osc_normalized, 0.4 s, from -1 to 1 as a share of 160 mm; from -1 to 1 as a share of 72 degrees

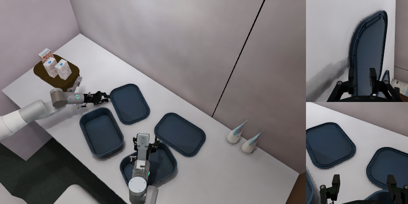R 557 -226 191, 80 46 -38, 50 -87 0, 69. L 664 131 36, 74 -44 -52, 45 -26 86, 21. Camera 247 -481 1120, 43 31 -85, 59 -81 0

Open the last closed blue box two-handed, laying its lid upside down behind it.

[0.000, 0.000, 0.000, 0.000, 0.000, 0.000, -0.99, -0.187, 0.110, 0.450, 0.081, -0.077, -0.061, -0.66]
